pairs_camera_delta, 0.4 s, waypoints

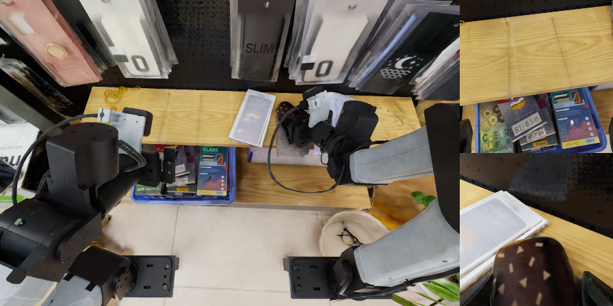R 167 -103 605, -46 -55 70, 86 -46 20, 64. L -162 -13 462, 14 -43 89, 98 16 -7, 98. Camera 1000, 0 -40 -92

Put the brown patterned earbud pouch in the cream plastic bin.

R: position x=-2 y=+7 z=+0 rotation rx=-1.0 ry=-0.4 rz=-0.9 grip=-14 | L: position x=+0 y=+0 z=+0 rotation rx=+0.1 ry=+0.0 rz=+0.0 grip=+1
